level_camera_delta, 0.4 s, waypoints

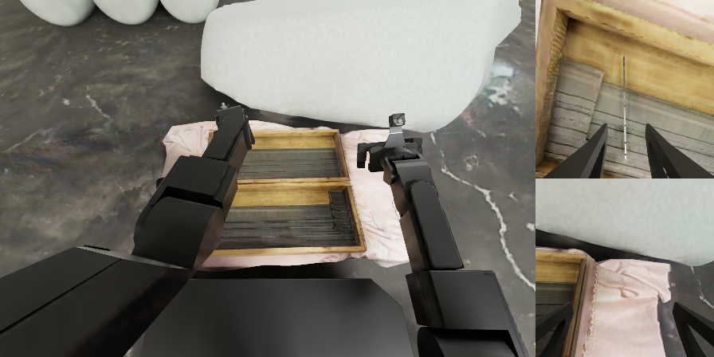R 305 502 399, 10 52 85, 98 -17 -1, 99. L -93 592 443, -5 98 18, 95 -1 32, 36. Base. Camera 639, 1 86 51, 100 -1 0

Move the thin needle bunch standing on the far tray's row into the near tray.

R500500500 L496498503500500500499 B500500500
